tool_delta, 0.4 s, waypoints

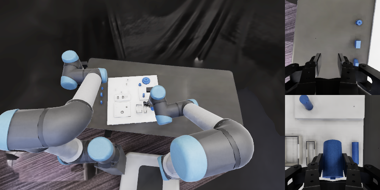R 83 1001 473, -2 98 20, 100 0 9, 31. L -363 937 583, 0 100 0, 100 0 9, 28. Camera 1080, 1 87 48, 100 -1 0

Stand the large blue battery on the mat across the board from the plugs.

R489568499501447500470 L500500500500500500501
